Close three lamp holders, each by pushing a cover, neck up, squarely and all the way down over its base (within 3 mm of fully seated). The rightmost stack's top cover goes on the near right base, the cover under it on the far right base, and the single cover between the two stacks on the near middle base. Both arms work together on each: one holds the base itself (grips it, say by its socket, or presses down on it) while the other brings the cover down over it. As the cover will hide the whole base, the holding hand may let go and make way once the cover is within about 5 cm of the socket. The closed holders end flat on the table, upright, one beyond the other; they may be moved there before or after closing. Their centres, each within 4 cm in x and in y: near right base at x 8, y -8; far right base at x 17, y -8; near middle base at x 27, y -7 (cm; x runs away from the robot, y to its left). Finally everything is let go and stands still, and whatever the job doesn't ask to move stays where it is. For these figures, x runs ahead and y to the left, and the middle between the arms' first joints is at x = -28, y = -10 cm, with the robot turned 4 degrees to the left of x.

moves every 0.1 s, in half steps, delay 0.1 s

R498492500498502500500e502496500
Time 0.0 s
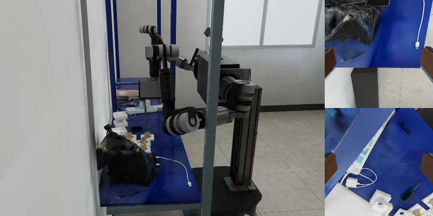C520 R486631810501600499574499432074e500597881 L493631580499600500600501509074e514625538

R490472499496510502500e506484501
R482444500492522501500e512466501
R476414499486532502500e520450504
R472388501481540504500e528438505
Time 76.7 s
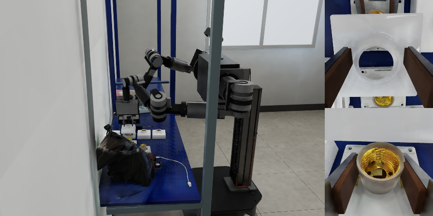C520 R448707693507551414400500492033e491600756 L447692688499598519600500505045e498640610

L503504506
hold
hold
R500500500500500500540
R500500500500500500540
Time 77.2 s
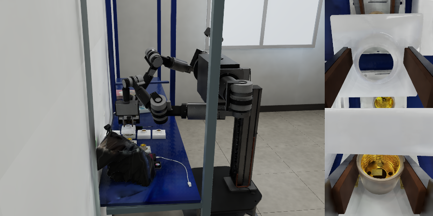C520 R448707693507551414400500492058e491600756 L448692688500598520600499505045e499643612

R500500500500500500529
hold
hold
hold
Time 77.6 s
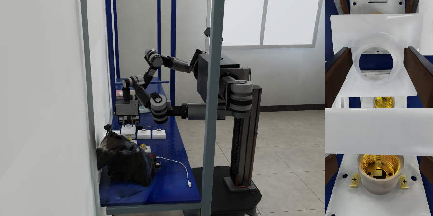C520 R448707693507551414400500492073e491599756 L448692688500598520600499505045e499643612

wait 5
R499490522e502490498
R493462574e504474500
R490438608e506462503
R490444583e504468502
R492476533e502484500
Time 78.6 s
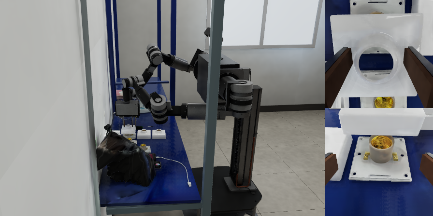C520 R446697711507551414400500492073e491595756 L448692688500598520600499505045e499643612

R497498506
hold
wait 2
L500512518
L498522534500502502490
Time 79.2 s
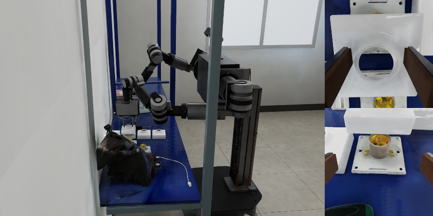C520 R446696711507551414400500492073e492594756 L447693691499598520600500505045e500644615

L500528536
L500532534e517526542
L502530520e518532532
L505528509
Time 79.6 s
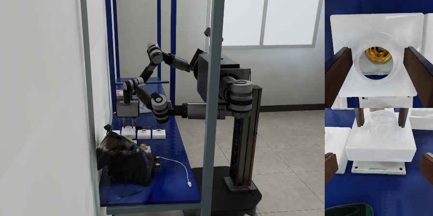C520 R446696711507551414400500492073e492594756 L447699696499598519600501504045e502646621

L500514500
L500504500
hold
hold
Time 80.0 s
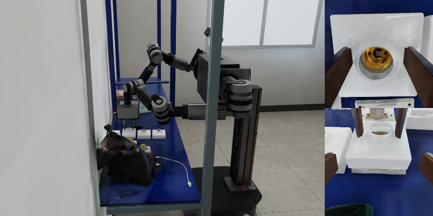C520 R446696711507551414400500492073e492594756 L447701696499598519600500504045e503648622

L500506500
L500510500
L500512500
L500512500
L500512500e511518513
